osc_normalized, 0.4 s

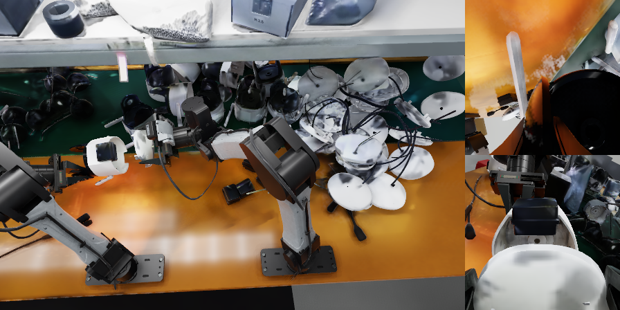R 290 180 173, -9 98 -16, 91 14 38, 92. L 245 346 101, 30 -75 -59, 94 12 32, 17. Camera -143 -39 829, 51 -3 -86, -5 -100 1

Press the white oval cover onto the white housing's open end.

[0.000, 0.004, -0.002, 0.000, 0.001, -0.006, -0.73, 0.000, 0.000, 0.000, 0.000, 0.000, 0.000, 1.00]
